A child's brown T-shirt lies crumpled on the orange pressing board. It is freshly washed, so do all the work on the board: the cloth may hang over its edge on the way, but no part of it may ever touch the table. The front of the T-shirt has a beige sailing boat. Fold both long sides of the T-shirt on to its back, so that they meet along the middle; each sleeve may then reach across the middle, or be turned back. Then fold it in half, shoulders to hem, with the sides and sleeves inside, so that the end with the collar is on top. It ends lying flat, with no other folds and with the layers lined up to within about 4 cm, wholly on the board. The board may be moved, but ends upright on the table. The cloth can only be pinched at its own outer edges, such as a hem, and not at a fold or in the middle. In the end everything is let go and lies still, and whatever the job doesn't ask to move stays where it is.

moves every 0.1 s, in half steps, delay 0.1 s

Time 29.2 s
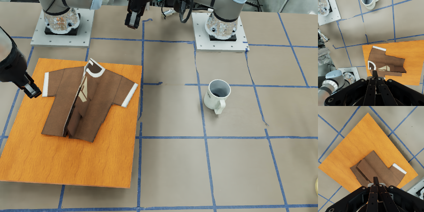C561 R435643332504600508423498564000 L490604364481596521483518403000

R681630461485428504500
R665616476488436504500
R638596484490446503500
R599568493492462503500
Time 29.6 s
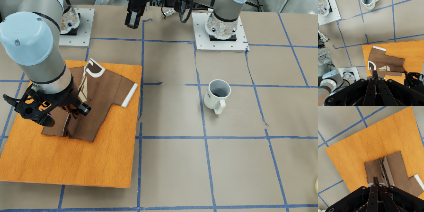C561 R454656327501600503409500541000 L490604364481596521483518403000

R560542495496476501500
R532524498498488501500
R514512499498494501500
R506506501
